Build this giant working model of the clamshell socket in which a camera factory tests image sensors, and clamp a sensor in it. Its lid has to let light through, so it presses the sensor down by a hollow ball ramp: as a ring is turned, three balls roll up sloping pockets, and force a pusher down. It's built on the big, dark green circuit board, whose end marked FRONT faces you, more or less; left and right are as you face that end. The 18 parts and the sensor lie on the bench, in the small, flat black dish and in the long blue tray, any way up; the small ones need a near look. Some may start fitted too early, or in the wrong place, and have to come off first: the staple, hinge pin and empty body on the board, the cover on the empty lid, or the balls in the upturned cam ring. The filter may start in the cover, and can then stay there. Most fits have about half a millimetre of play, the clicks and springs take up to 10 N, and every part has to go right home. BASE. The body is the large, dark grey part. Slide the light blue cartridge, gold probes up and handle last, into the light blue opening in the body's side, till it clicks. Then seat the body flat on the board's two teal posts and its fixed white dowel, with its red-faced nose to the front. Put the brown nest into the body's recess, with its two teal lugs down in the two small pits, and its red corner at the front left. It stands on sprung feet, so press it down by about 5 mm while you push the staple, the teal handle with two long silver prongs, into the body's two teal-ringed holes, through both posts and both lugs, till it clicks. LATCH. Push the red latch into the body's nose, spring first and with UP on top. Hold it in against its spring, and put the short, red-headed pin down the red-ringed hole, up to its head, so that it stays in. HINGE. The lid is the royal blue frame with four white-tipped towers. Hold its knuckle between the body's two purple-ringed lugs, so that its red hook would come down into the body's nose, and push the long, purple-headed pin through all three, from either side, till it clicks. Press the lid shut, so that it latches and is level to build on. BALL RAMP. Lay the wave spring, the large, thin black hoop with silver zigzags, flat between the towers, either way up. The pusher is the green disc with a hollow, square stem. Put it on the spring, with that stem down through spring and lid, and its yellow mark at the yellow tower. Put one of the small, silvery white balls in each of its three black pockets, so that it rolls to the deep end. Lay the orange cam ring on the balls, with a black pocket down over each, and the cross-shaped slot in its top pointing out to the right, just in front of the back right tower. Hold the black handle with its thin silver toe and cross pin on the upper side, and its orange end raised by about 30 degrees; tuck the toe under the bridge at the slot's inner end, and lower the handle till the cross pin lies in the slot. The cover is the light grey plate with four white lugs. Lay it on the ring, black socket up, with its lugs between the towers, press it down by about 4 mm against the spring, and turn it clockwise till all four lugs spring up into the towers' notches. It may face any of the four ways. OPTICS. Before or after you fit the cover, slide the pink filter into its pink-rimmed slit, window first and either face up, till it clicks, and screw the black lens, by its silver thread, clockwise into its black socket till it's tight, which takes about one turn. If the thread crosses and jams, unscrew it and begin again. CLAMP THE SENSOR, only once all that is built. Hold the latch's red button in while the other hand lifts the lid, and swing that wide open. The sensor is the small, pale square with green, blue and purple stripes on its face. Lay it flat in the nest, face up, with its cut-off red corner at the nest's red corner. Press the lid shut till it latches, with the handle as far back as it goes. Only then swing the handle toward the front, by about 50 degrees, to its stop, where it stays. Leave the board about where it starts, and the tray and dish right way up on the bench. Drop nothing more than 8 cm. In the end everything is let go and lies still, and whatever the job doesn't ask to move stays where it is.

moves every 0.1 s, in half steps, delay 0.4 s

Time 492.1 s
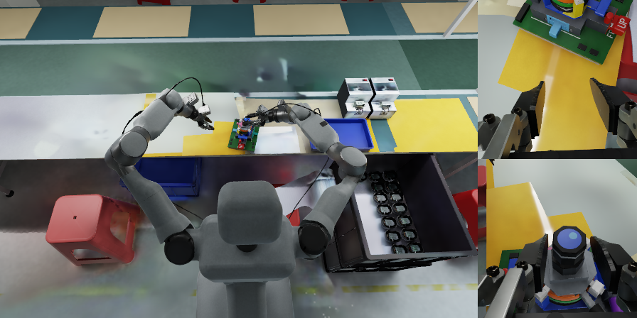C562 R505779459417550525528499596042e608726362 L463777449548586517532500405041e404682353

hold
R500498500499500502472
R500500500500500500472
R502502501500500500481
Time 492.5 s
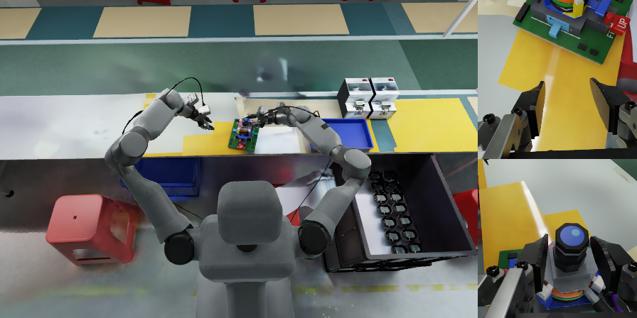C562 R505779458418550529532498595042e611726360 L463777449548586517532500405041e404682353

R500502500500500500487
R500500500500500500487
R500500500500500500487
hold
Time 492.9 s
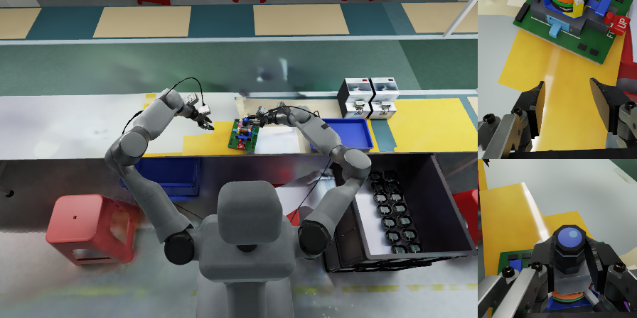C562 R505779458418550529532499595028e611726360 L463777449548586517532500405041e404682353

hold
R498504499498508493490
R496506499496516486490
R497502495497526491490
R497500495499532497490
R497502491500534500490e526490477
R497502491500534500490e517486485
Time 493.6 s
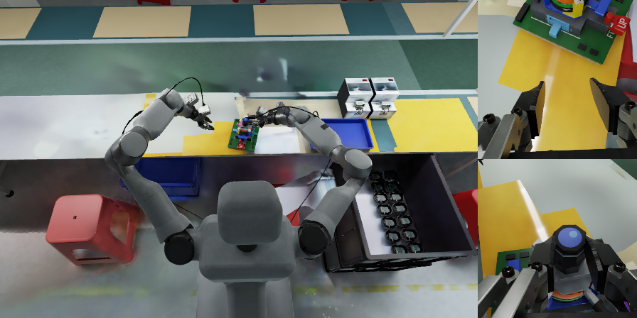C562 R505779459421553532537499593028e612725359 L463777449548586517532500405041e404682353

R497504489499532497490
R497502491498532499490
R497502491500534500490
R496502492500534500490e491490510
